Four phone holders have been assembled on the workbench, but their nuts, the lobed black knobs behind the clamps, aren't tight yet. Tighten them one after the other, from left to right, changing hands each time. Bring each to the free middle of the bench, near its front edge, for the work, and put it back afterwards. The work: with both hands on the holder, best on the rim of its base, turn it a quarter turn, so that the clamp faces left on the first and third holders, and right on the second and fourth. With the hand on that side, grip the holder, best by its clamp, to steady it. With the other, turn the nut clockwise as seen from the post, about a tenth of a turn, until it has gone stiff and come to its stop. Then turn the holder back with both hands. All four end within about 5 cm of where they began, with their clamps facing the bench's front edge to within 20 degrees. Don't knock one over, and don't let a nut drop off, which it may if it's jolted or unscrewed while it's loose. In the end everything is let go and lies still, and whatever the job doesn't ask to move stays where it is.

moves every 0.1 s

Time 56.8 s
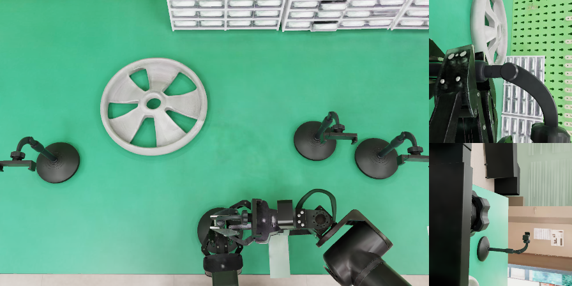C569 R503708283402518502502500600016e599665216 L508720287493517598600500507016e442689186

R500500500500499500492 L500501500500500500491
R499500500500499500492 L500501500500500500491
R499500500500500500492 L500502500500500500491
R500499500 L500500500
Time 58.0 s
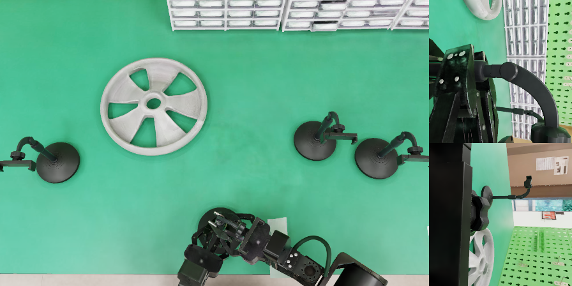C569 R504708285416519551552499586016e609666203 L510720287543518588590499456016e419681192

R502495501500532501490e492520471 L503496497501533500490
R502496502500533502490 L502497498502532500490
R502496501501533502490 L501497499502532500490
R502496502501532502490 L501497499501532500490
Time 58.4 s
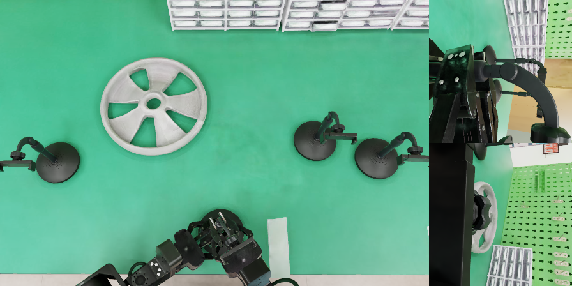C569 R506708286454518587588499547016e601676192 L512720284583518552553499415016e411673202

R502496502500532501490 L500497500501532500490
R502498502500530501490 L500498501502529500490
R502499502500527502490 L500500503502525500490
R501501502500519502490 L500502503501517501490
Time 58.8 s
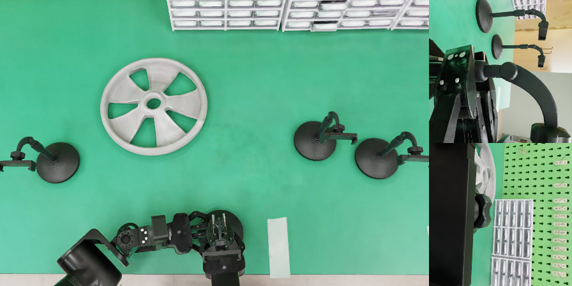C569 R507708286490518598599498511016e586683189 L512720282597517517517499402016e415671212

R500501502500512501490 L500502505501510500490
R500502501500505501490 L500503504501504500490e511504505
R499502500 L500503503
R498502499 L500503502
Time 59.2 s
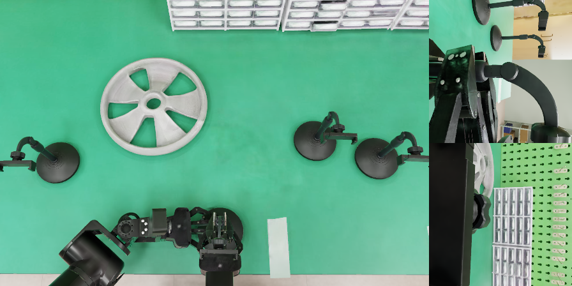C569 R508708287500517599600499500016e581685188 L512720283598517508508500400016e419672215

R498502498 L500503501
R498502498 L499503501
R498502498 L499503501
R498502498 L499503501
R498502498 L499502501
R498502498 L499502501
R498502498 L499503501
R498502498 L499503501500499500517
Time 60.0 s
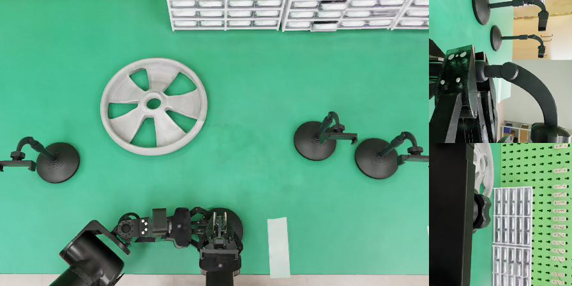C569 R508708287500517599600499500016e581685188 L512720283598517508508500400017e419672215

R498501498 L499503501500499500517
R498502498 L500502501500500500514
R499501499 L501499501500500500505
hold
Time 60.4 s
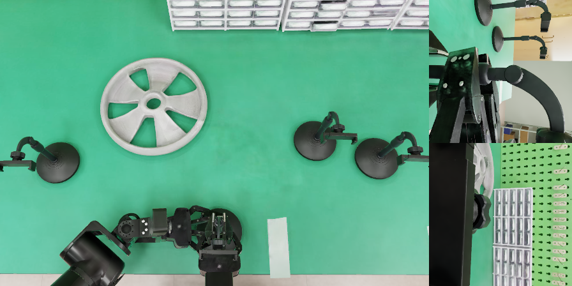C569 R507708287499517599600500501016e580685188 L512721283598517509509500400031e420672215

hold
hold
L495499500
L490498499
